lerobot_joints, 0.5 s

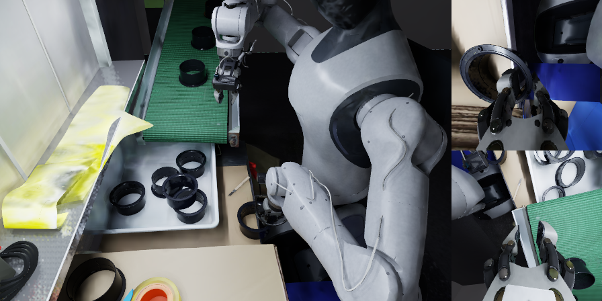R joints 48 -26 -18 -129 23 -5 83, 289 -177 339, 8 20 -98, 94 -35 0, 35. L joints 42 -39 -3 -131 54 -13 -68, 179 91 46, 3 -25 -97, -99 9 -5, 19. Camera 402 628 818, -10 -75 -65, -99 14 0
{"right_j1.pos": 47.9, "right_j2.pos": -26.3, "right_j3.pos": -17.7, "right_j4.pos": -129.0, "right_j5.pos": 23.2, "right_j6.pos": -4.7, "right_j7.pos": 83.1, "right_grip.pos": 29, "left_j1.pos": 42.4, "left_j2.pos": -39.5, "left_j3.pos": -3.1, "left_j4.pos": -131.3, "left_j5.pos": 53.8, "left_j6.pos": -12.9, "left_j7.pos": -67.6, "left_grip.pos": 15}

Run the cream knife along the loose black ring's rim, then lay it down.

{"right_j1.pos": 47.9, "right_j2.pos": -26.3, "right_j3.pos": -17.7, "right_j4.pos": -129.0, "right_j5.pos": 23.2, "right_j6.pos": -4.7, "right_j7.pos": 83.1, "right_grip.pos": 29, "left_j1.pos": 37.7, "left_j2.pos": -39.9, "left_j3.pos": -7.7, "left_j4.pos": -132.9, "left_j5.pos": 45.1, "left_j6.pos": -14.5, "left_j7.pos": -72.3, "left_grip.pos": 0}
